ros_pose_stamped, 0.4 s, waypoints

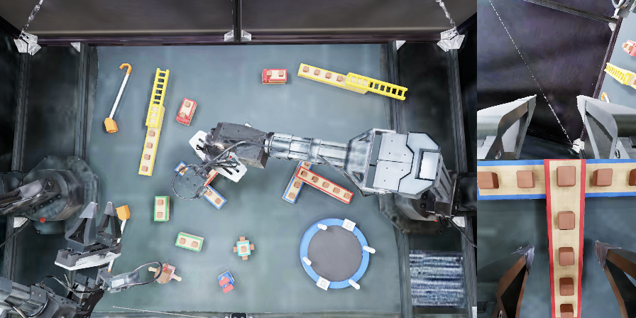R 74 59 24, -19 16 -97, 66 76 0, 61. L -27 278 205, 96 -26 9, 2 -26 -97, 43. Camera 0 -7 853, 11 1 -99, 0 -100 -1
right_pose: {position: {x: 0.0740, y: 0.0592, z: 0.0244}, orientation: {x: -0.348, y: -0.930, z: -0.041, w: 0.115}}
right_gripper: {position: 0.0609}
left_pose: {position: {x: -0.0268, y: 0.2777, z: 0.2046}, orientation: {x: -0.475, y: 0.481, z: -0.635, w: 0.374}}
left_gripper: {position: 0.0432}

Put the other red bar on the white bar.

right_pose: {position: {x: 0.0743, y: 0.0602, z: 0.0249}, orientation: {x: -0.347, y: -0.930, z: -0.039, w: 0.114}}
right_gripper: {position: 0.0000}
left_pose: {position: {x: -0.0268, y: 0.2776, z: 0.2048}, orientation: {x: -0.475, y: 0.481, z: -0.635, w: 0.373}}
left_gripper: {position: 0.0443}
